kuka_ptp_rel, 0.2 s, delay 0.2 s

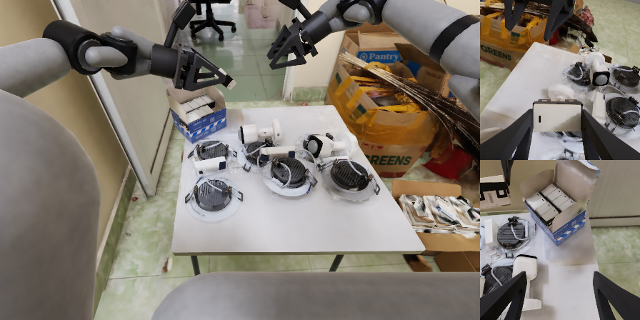R joints -66 21 -37 -58 24 18 -82, 637 -22 194, -4 79 -61, 100 2 -5, 60. L joints -48 67 -38 -109 65 20 -49, 544 107 200, 24 -90 -37, -94 -32 15, 41. Torso joints 240. Base. Camera 63 58 439, 69 0 -72, 0 -100 0

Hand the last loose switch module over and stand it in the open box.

R: PTP_REL {A1 -0.04, A2 -7.08, A3 12.55, A4 3.60, A5 -15.38, A6 -1.27, A7 -4.46}
R: GRIP(61.0)
L: PTP_REL {A1 -4.30, A2 -3.68, A3 -1.16, A4 2.47, A5 -3.56, A6 8.51, A7 1.81}
L: GRIP(0.0)
